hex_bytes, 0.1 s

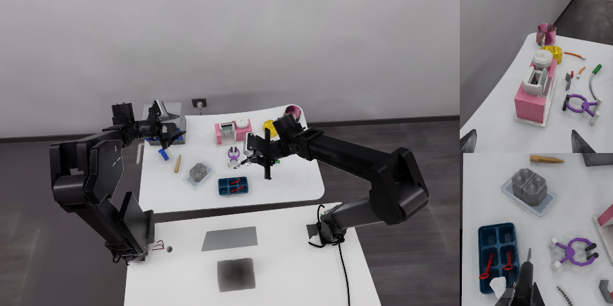R 56 765 372, -70 71 8, 7 -4 100, 11. L -188 726 488, 85 35 39, 42 0 -91, 67. Camera 931, -1 89 46, 100 2 0

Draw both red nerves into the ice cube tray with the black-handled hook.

7A98E17BB6AF80D926FFF8008008008008008003BB
